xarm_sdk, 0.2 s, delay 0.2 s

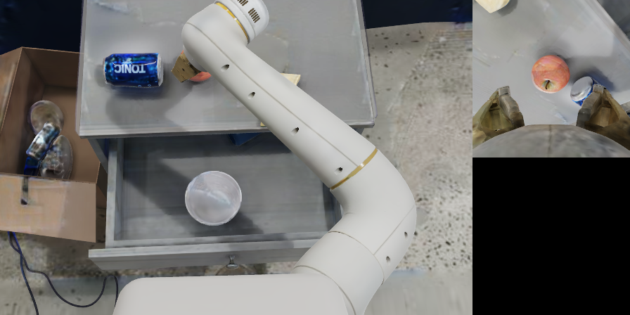R 669 -3 116, 39 14 -91, -58 81 -12, 108. Camera 64 -11 1083, 37 -4 -93, -10 -100 0
arm.set_servo_cartesian([669.3, -3.3, 115.6, -172.4, 23.3, -141.4])
arm.set_gripper_position(518)

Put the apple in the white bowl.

arm.set_servo_cartesian([687.3, 3.5, 67.1, -172.6, 22.9, -141.5])
arm.set_gripper_position(519)
